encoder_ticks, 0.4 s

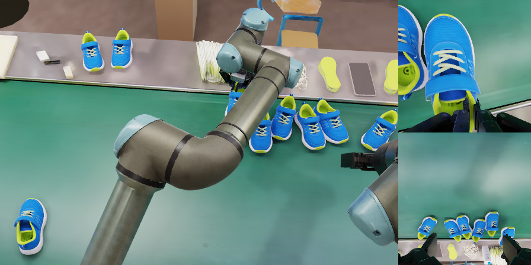R joints 45 -127 112 -94 -70 -41, 370 -268 432, 46 2 -89, -1 100 2, 88. L joints 65 -34 41 -95 -84 -14, 823 13 114, 1 12 -99, 18 98 12, 8. Camera -109 51 1213, 56 5 -83, 9 -100 0
2561,601,3317,976,1247,1577,88,2790,1658,2514,964,1094,1892,8

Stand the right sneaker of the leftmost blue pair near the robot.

2561,601,3317,976,1247,1577,88,2789,1653,2492,988,1094,1891,0
